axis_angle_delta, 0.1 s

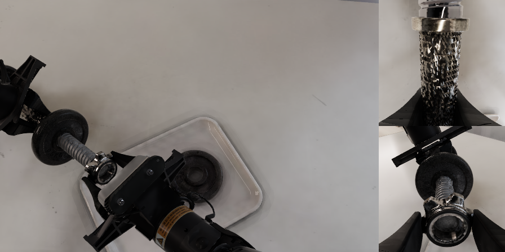R 295 123 120, 54 79 -29, 82 -58 -4, 46. L 396 262 63, 16 -42 -90, 82 -45 35, 23. Camera 92 -18 647, 48 5 -88, 11 -99 0

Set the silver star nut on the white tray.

right position: -0.2 -0.1 0.1; rotation: -0.54 -0.80 0.26 35.6; gripper: 3.4
left position: 0.0 0.0 0.0; rotation: 0.35 -0.17 -0.92 0.1; gripper: 0.0
